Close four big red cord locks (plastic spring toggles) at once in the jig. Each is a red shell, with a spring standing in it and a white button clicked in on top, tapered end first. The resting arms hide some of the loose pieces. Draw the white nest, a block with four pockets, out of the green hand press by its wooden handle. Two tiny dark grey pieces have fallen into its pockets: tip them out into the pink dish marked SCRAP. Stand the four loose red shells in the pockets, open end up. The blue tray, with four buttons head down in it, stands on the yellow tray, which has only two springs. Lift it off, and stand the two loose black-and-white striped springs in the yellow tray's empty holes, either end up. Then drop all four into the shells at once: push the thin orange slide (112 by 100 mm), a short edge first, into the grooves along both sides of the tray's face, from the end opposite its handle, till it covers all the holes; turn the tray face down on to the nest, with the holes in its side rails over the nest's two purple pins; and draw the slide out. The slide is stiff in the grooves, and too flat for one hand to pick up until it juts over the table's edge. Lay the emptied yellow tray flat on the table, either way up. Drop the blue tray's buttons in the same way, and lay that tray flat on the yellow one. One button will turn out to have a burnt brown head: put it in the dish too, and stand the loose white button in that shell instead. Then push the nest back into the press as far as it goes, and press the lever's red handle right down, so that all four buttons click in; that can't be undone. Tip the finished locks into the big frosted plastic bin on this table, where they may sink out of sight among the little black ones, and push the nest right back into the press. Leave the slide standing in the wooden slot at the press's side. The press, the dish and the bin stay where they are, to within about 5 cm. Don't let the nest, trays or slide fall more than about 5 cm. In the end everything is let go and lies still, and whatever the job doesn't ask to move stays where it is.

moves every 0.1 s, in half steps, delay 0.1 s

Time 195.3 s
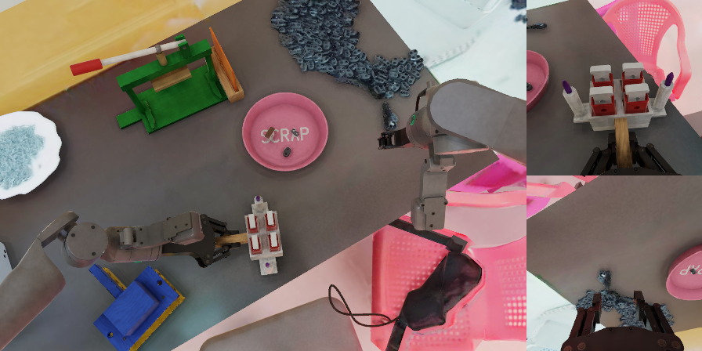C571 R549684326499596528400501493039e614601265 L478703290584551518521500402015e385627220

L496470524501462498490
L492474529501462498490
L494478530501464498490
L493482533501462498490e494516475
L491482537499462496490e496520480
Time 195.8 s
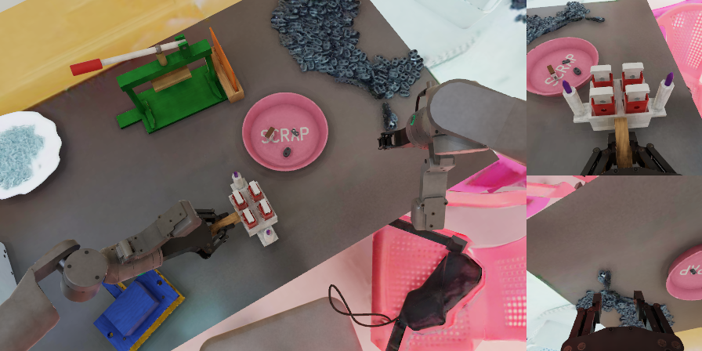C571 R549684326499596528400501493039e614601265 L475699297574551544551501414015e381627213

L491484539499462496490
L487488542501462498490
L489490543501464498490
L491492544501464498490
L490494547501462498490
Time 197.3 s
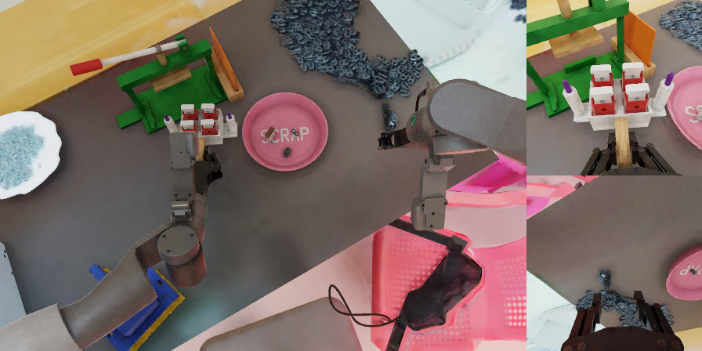C571 R549684326499596528400501493039e614601265 L459701335493550586600500508015e401649230

L495504526501480498490e538526518
L488506528501474498490e547528518
L491506526501474498490
L495506521501480498490
L496504518500482500490
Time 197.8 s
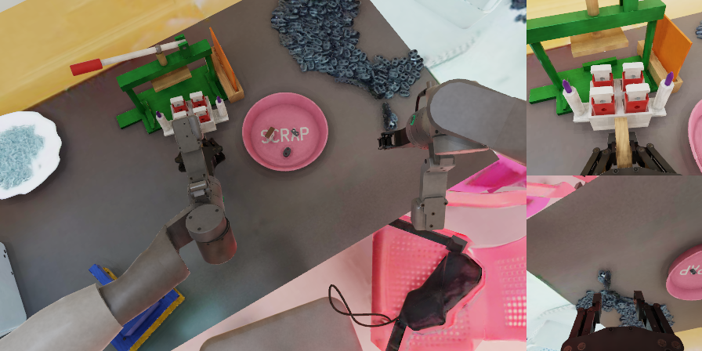C571 R549684326499596528400501493039e614601265 L457703340477550583596500527015e412654235

L495504515500484500490
L497502514503486499490
L496502511502488501490
L499500508500492500490
L499498508500492500490e519512500
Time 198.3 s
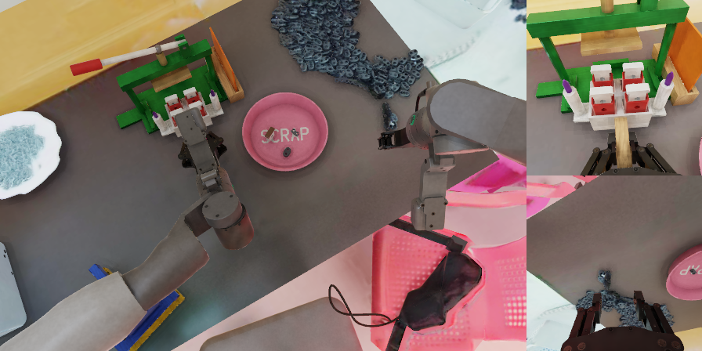C571 R549684326499596528400501493039e614601265 L456705343467550580593500538015e418656238

L497500508503492499490e520514498
L500502506501494498490
L499500504
L501496503
L499496502
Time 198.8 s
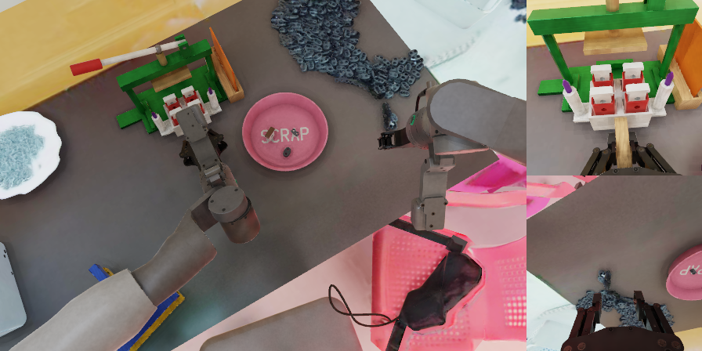C571 R549684326499596528400501493039e614601265 L455706344464551579591500542015e421658239

L499496502
L499496502
L501496503
L501496503
L499496502
L499496502
L499496502
L499496502
L499496502
L501496503
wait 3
L499504504
L497512508
L488512521
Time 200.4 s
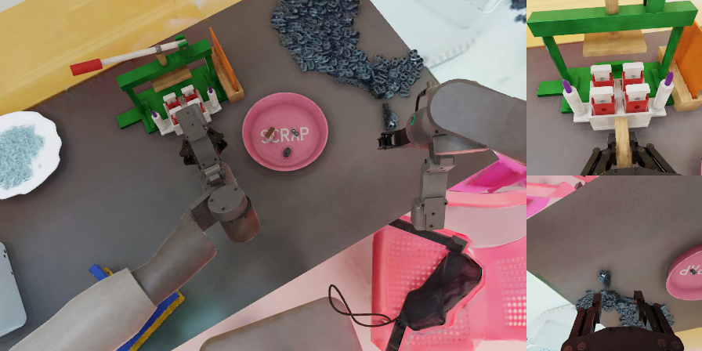C571 R549684326499596528400501493039e614601265 L455706345465550579591499542015e422658239

L485508531
L479502537
L481502536
L486502527e515500505
L489502519e513502505
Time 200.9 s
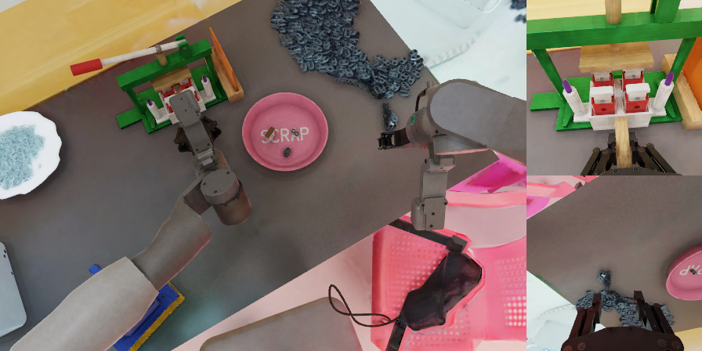C571 R549684326499596528400501493039e614601265 L451707353464550579591499541015e424656241

L490504516
L491504514
L493502514
L494502511
L494502511
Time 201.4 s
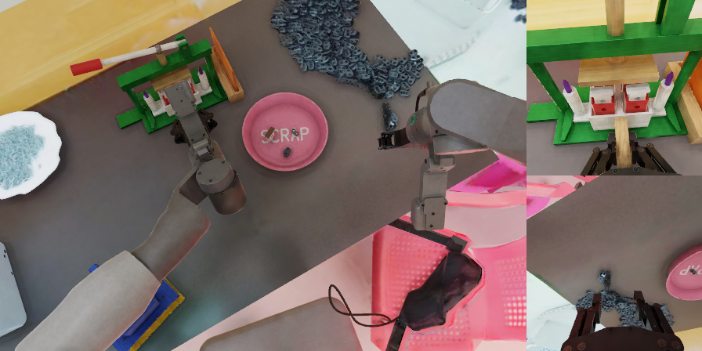C571 R549684326499596528400501493039e614601265 L450707356464550579591499541015e426656242

L494502513
L494502511
L496502505
hold
hold
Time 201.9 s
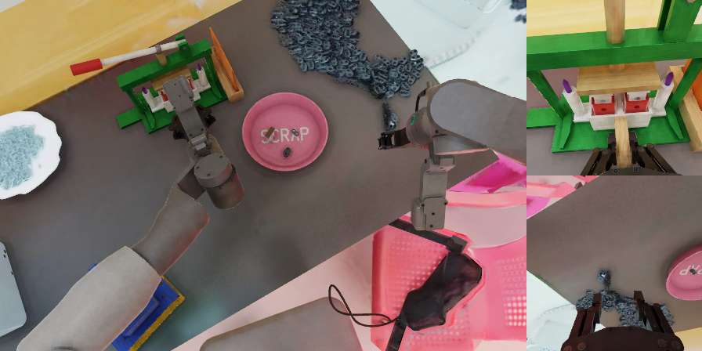C571 R549684326499596528400501493039e614601265 L449707358464550579591499542015e427655243

hold
L497502501500498500522
L498502499500498500522
L498502499500500500518
hold
L501502496
L501502496
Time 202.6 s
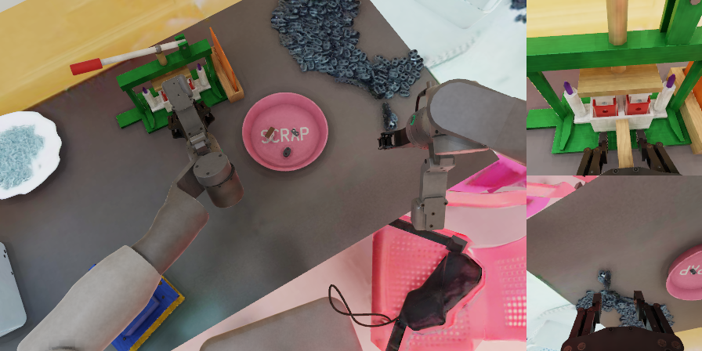C571 R549684326499596528400501493039e614601265 L449707359464550579591499542035e427655243

L501502496
L505484487
L510462476
L500438477504498499464
L484422480509498499464
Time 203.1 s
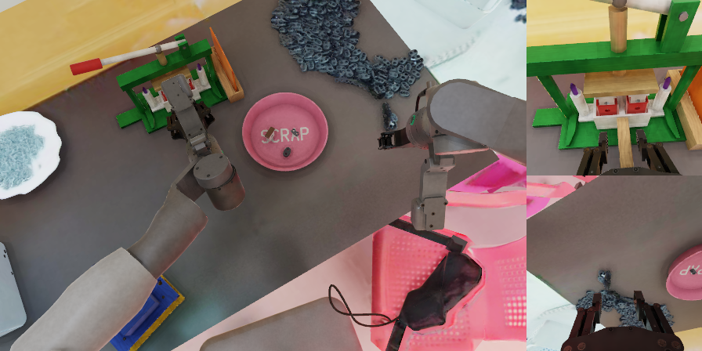C571 R549684326499596528400501493039e614601265 L449700355463549579590499543023e422654242

L458412486513498498477
L444408491516498497500
L435408492517496500500e452498468
L437408493517496500500e458502468
L438416489515496499500
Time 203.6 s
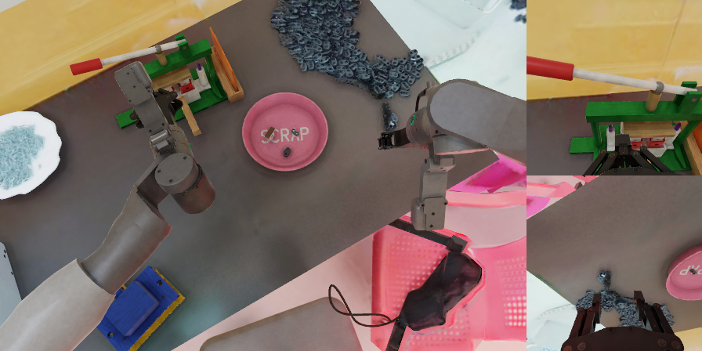C571 R549684326499596528400501493039e614601265 L435676354462538584589492544000e410651237

L434412488515498499500
L437406487516498501500
L437404487518498502500e464492469
L460432488512498502500e481502476
L476466490506498500500
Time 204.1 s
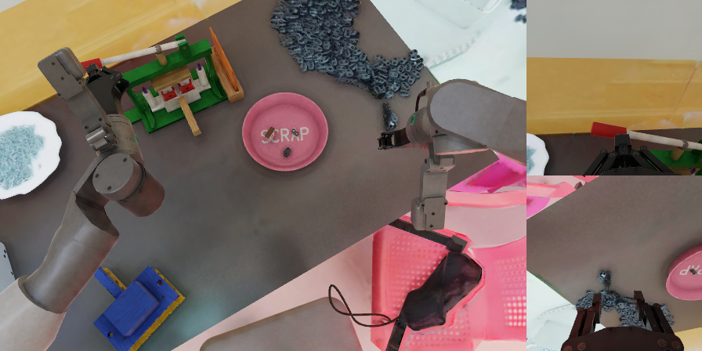C571 R549684326499596528400501493039e614601265 L421655352460526588589487545000e401649231

L494492494
L498502495
L503506497
L503506497
L501506496
L501506496
L501508498
L501508498
L501508496
L501508496
L501508498
L501506498
L501506498
L492514518
L481522538
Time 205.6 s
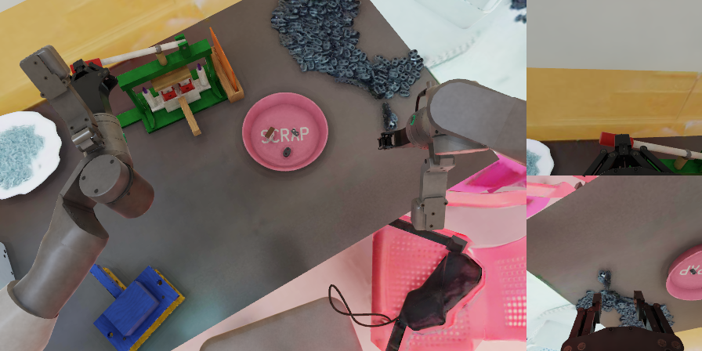C571 R549684326499596528400501493039e614601265 L419652352460524588589486544000e400649230

L472530543
L472536539497496501500
L479546518
L489550502
L496556494e508528484
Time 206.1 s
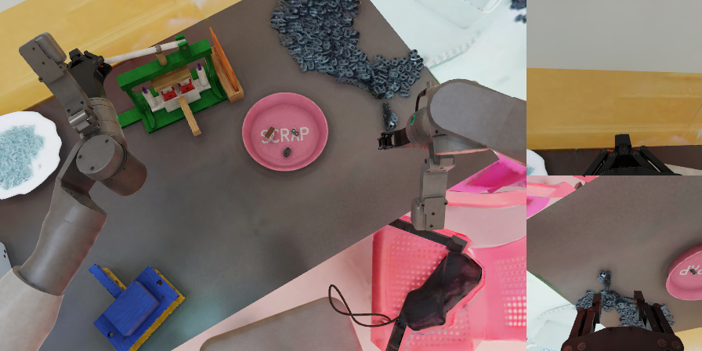C571 R549684326499596528400501493039e614601265 L413659360458523588588486545000e403650232

L496560492e510528484
L498562493
L500560494
L504542495
L506540496
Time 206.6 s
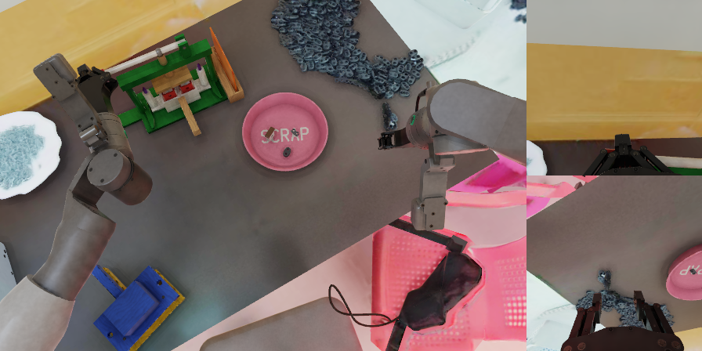C571 R549684326499596528400501493039e614601265 L412669359458523588588486546000e405654230

L508542496
L508548496
L508540494
L508536494
L510536495
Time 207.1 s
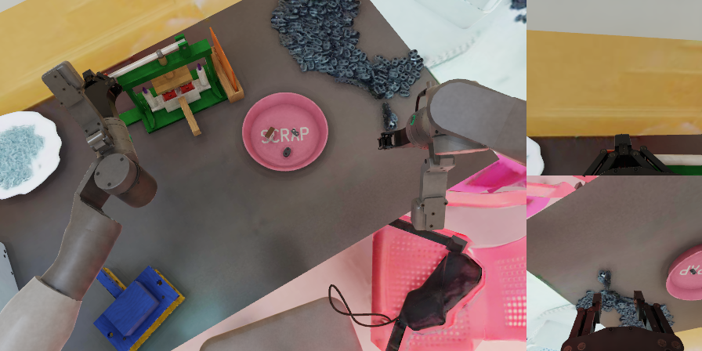C571 R549684326499596528400501493039e614601265 L412674360458522588588486546000e406655230

L510538495
L510532495
L510532495
L512532496
L512530496
